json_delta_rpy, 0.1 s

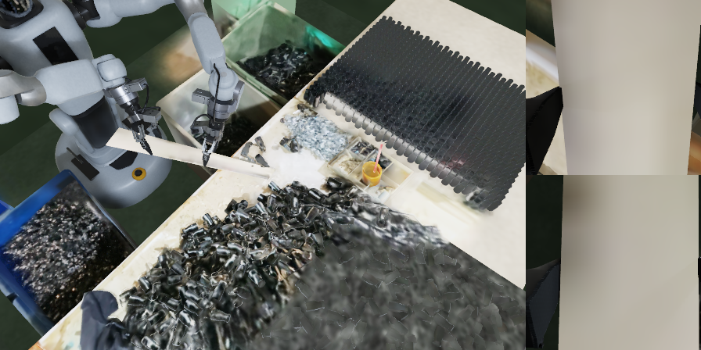R 433 41 33, 59 -14 -79, 40 -80 44, 78. L 610 132 35, 7 -47 -88, -40 79 -46, 78. Camera 1152 -195 1095, -30 34 -89, 75 66 0

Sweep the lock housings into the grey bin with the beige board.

{"right": {"position": {"x": 2.6, "y": 2.5, "z": 0.1}, "rotation": {"roll": 0.1, "pitch": 0.3, "yaw": 1.3}, "grip": 0.38}, "left": {"position": {"x": 0.4, "y": 6.2, "z": -0.2}, "rotation": {"roll": 0.0, "pitch": 0.0, "yaw": 1.2}, "grip": 0.37}}
